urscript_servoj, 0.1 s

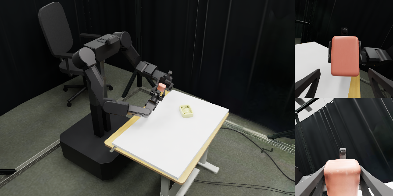R joints -37 3 43 -51 -63 70 -2, 440 102 221, 1 87 50, 91 21 -37, 55. L joints 16 -28 -13 77 77 -63 -37, 417 147 186, 28 -96 11, -91 -22 36, 86. Camera 1246 -1299 1225, -46 69 -56, 83 55 0
servoj([-0.6479, 0.0580, 0.7534, -0.8879, -1.0972, 1.2287, -0.0278]) # right
rq_move(115) # right
servoj([0.2740, -0.4966, -0.2257, 1.3479, 1.3524, -1.1031, -0.6411]) # left
rq_move(37) # left

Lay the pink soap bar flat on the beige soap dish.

servoj([-0.6463, 0.0654, 0.7541, -0.8957, -1.1004, 1.2210, -0.0223]) # right
rq_move(141) # right
servoj([0.2929, -0.4718, -0.2305, 1.3538, 1.3392, -1.0952, -0.6406]) # left
rq_move(53) # left
